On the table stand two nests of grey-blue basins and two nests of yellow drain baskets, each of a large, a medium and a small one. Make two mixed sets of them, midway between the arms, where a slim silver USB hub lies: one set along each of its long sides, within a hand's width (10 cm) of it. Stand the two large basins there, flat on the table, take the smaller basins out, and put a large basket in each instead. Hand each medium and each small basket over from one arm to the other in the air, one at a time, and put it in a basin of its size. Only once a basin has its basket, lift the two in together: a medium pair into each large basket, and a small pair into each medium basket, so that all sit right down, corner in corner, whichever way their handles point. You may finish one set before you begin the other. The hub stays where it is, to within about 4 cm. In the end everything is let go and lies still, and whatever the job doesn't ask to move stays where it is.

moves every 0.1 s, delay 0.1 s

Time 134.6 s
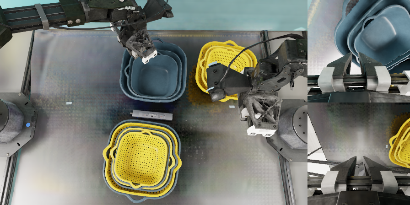C572 R557629281500597475509525596014 L491652338503600501566499425014

L506499504
L506500503502500497500
L505500503
L503498502
L501498500
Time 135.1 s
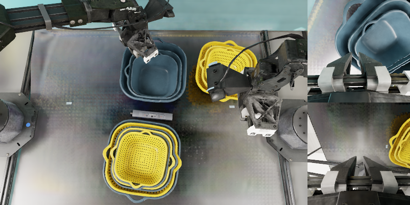C572 R557629281500597475509525596014 L492654340504600503566499425014

L501497500
L500497500
L501497500
L501497500
L501497500
L501497500
L501497500
L501497500
L501497500
L501497500
L501498500
L500498500
L501498500
L501498500
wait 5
L501501498499501500500
L501504496
L501510496
L501515498
L500518498
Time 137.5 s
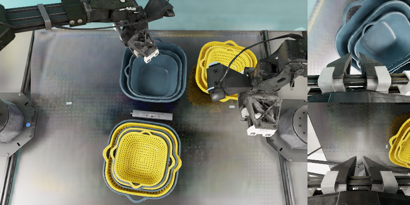C572 R557629281500597475509525596014 L493654340506600503566498425014

L498521497498501503500
L497521497498501503500
L497520497498501503500
L498519496498501503500
L499518494498501503500
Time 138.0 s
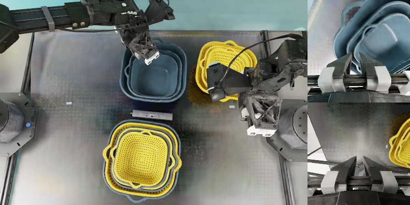C572 R557629281500597475509525596014 L493657340507600503566498425014

L500518493498501503500
L499515493
L498513494
L498512495
L497512495
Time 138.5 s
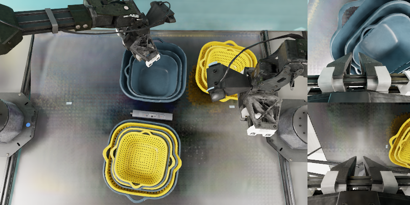C572 R557629281500597475509525596014 L494659340506600503565498424014

L497511495
L498511495
L498508496
L499505498
L499503499
hold
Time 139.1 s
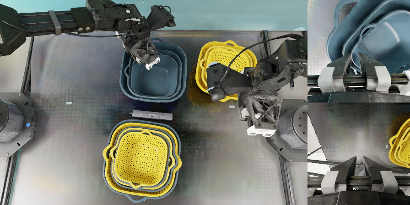C572 R557629281500597475509525596014 L493662338504600502565498424014

hold
hold
hold
L499500501495500495486
L499500501490500491486
L499498504490499491500
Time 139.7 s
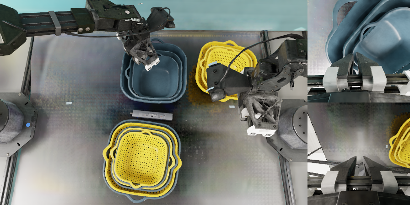C572 R557629281500597475509525596014 L494663338507600498564494423004

L498499504493499494500
L498498504497499496500
L498498503
L499491503
L498486504
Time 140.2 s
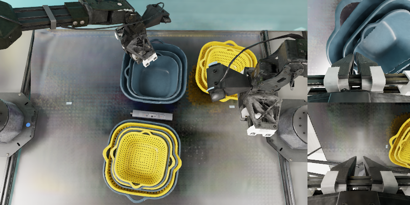C572 R557629281500597475509525596014 L494663338514598490563483424002

L498474504
L500462505
L503449507501499497499
L504443507502499497499
L504449507502499497499
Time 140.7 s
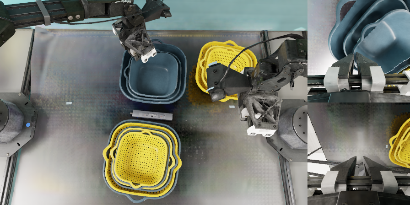C572 R557629281500597475509525596014 L492654337512599488563483424002

L503457506502499497499
L503471506502499497499
L503479505502499496499
L503484505502499496499
L503485505502499496499
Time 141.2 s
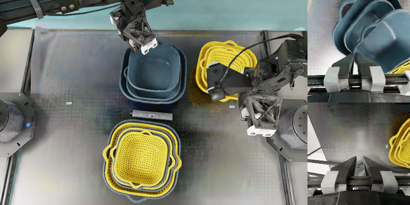C572 R557629281500597475509525596014 L492644337511599488563484424002

L503486505502499497499
L503487505501499497499
L502490505
L501493504
L501496501
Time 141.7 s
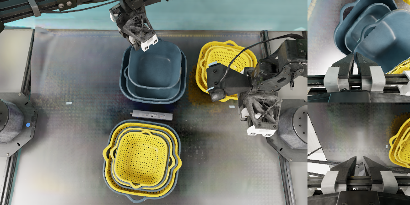C572 R557629281500597475509525596014 L493641339513599489563483424002

hold
hold
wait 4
L494497500500496500499
L489495500500493500499
L475496500500487501499
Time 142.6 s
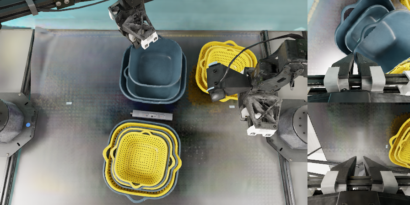C572 R557629281500597475509525596014 L493639339515598490565483426002

L462499500499482502499
L470502500499487502499
L468505500499486502499
L463507497498482502499
L471507498498487502499
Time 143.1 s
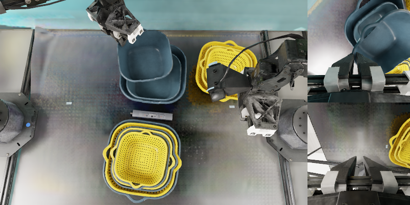C572 R557629281500597475509525596014 L481636339517598493580482443002

L469507499498486502499
L465509496498482502499
L459508495498479502499
L457509496498478502499
L458510495497478503499
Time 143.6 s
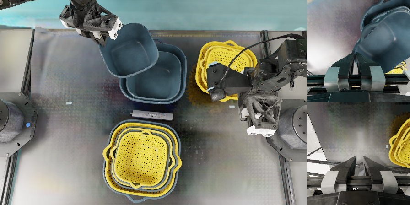C572 R557629281500597475509525596014 L467635338520598497593480468002

L459511494497478503499
L461514494497478503499
L462516494497478502499
L464520494497479502499
L465522494497479503499
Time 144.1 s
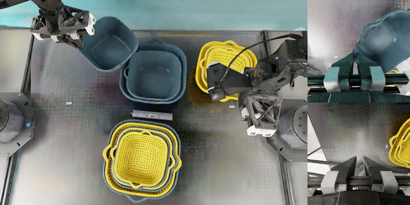C572 R557629281500597475509525596014 L451636336521598502598479502002

L468527494497478503499
L470531494497478503499
L476536495497478503499
L480539495496479503499
L486542496496479502499
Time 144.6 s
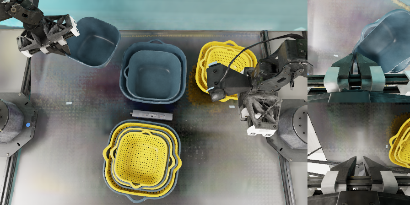C572 R557629281500597475509525596014 L439644335521598508589478539002

L491542496496480502499
L493535496496487503499
L494532496497491504499
L496531495497493504499
L497530494496495504499
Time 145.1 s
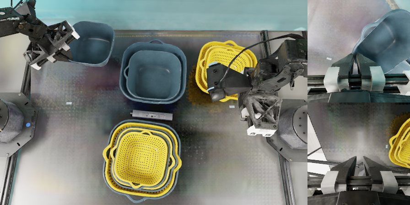C572 R557629281500597475509525596014 L438653336521597512578476558002

L496527493496496504499
L495525493496497504499
L495521493497498504499
L494521493497500505499
L494522492496501505499
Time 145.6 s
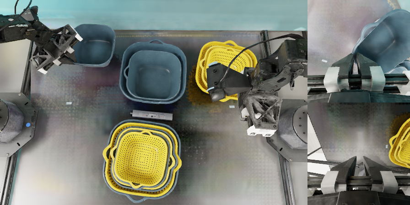C572 R557629281500597475509525596014 L438658336520597513573476564002

L493523492496501505499
L493522492496501504499
L493520492496501504499
L493517492497501504499
L493515492497501504499
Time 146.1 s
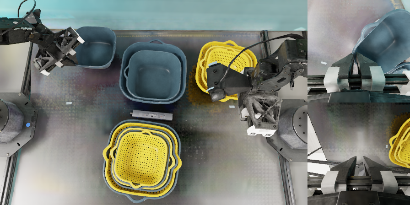C572 R557629281500597475509525596014 L439660336520597513573476564002

L492515492496501504499
L492514492496501505499
L492514492496501505499
L494511494497501504499
L497506496
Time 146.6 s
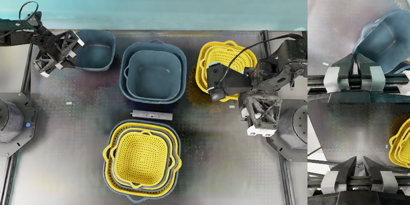C572 R557629281500597475509525596014 L438663335518598511574479564002

L499503498
L499502499
hold
hold
hold
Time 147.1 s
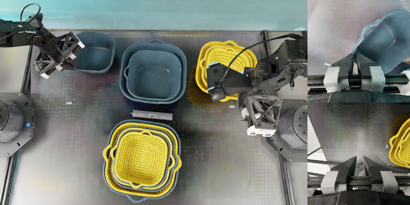C572 R557629281500597475509525596014 L437664334516598510575481564002

hold
R501499501500499500500 L500500500500500500515
R501497502501498500500 L500500500500500500515
R503498504502497500500 L500500500500500500511
R503498507503497500500
R505500511505495500500 L499493499
R507502515506493501500 L497485498
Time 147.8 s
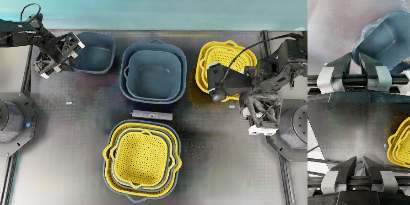C572 R558629282502597477506523597014 L437664334516598509575482564016

R508504517507492501500 L498474499501502499500
R510507518507492500500 L500468501502503499500
R510509517507492500500 L511472505502510498500
R510509517507492501500 L520478508502517498500
R510509517507491501500 L528483509501521499500
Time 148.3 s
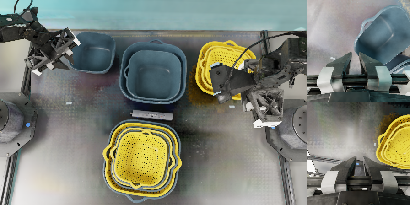C572 R561632289504599487494513599014 L437656333516598508580483557016

R510510517507492501500 L531487508501521499500
R510510517507492501500 L533488508501522499500
R510510517507492501500 L533489509501522498500
R510510517507492501500 L533490508501522499500
R510510516507492501500 L533490508501522499500
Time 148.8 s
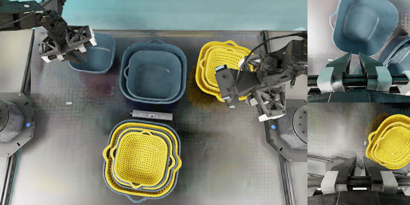C572 R565636297503600497480503598014 L449653335517599502595483527016

R510511516507492502500 L534490508501522498500
R510511516507492502500 L533490509501522498500
R510511516507492502500 L533489509501522498500
R509511517507492502500 L533489509502522498500
R509511516507492502500 L534489508502522498500
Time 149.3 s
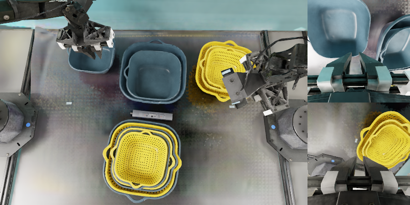C572 R569641303500600507468493594014 L461652338515599496598484492016

R509511516507492502500 L534490508501522498500
R509512516507492502500 L534490508501522498500
R509513516507492503500 L533489509502522497500
R509513515506492503500 L533489508502522497500
R509513513506492503500 L534489508502522497500
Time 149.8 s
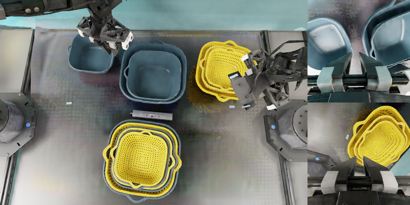C572 R572646310494598517456482588014 L474651340513599491590485459016

R506512510505494502500 L533489508501521497500
R504510506504495501500 L531489507501519497500
R503508504503497501500 L524489506501514497500
R503506502 L521490505502512497500
R502506501 L519491505502511496500
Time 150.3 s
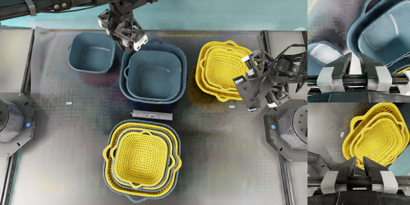C572 R573650314489597522450475583014 L485651342509599487573485434016

R501505501 L518492504502510496500
R502505501 L516491504502508497500
R502505500 L512490503501505497500
R502506500 L508492502501503497500
R502506500 L506494502502501496500
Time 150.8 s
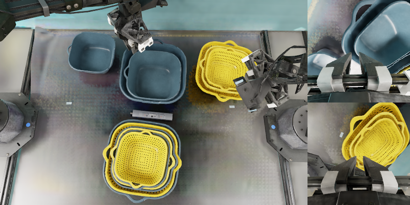C572 R573650314488597522450475583014 L489653343508599486566485427016

R502507500 L506496503502501496500
R502506500 L505497502501501497500
R502505500 L503496500
R502504500 L503493500
R502503500 L503492500
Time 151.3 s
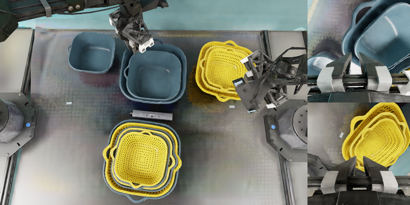C572 R573652314488597522449475582014 L490654344509599487565485426016

R502503500 L503492500
R502502500 L503492500
L502493501
L502493501
L502493501
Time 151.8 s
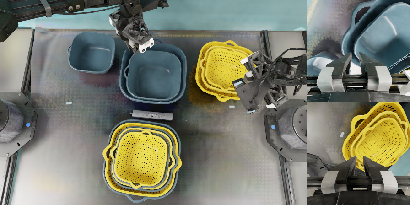C572 R574652314489597522450475583014 L490654343509599487565484426016

L502493501
L501495501
L501497501
hold
hold
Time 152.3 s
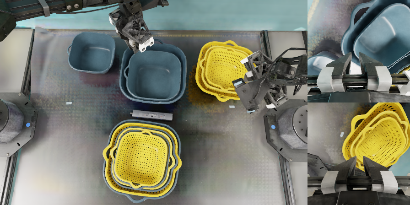C572 R574652314489597522450475583014 L490653343510599487565484426016

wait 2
R500503501499499501500 L500502498
R500505502499499502500 L501504494
R500510502 L500509494
R500513501 L498516494
R499513500 L497519495
R500511500 L497520496
